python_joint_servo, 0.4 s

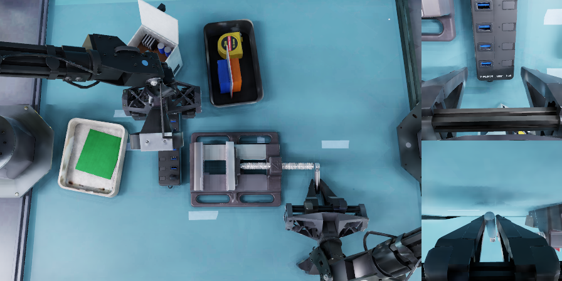R joints 42 31 25 -38 82 -25, -82 -196 24, 83 -2 -56, 2 100 -1, 10. L joints 15 13 25 -6 52 107, 74 119 41, -8 0 -100, -2 100 0, 63. Camera -152 4 806, 22 3 -98, 0 -100 -3
right.servo_j([0.731, 0.537, 0.434, -0.658, 1.428, -0.443])
right.gripper.move(0.010)
left.servo_j([0.255, 0.227, 0.441, -0.107, 0.903, 1.865])
left.gripper.move(0.063)

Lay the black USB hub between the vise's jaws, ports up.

right.gripper.move(0.000)
left.servo_j([0.250, 0.259, 0.464, -0.114, 0.856, 1.861])
left.gripper.move(0.064)
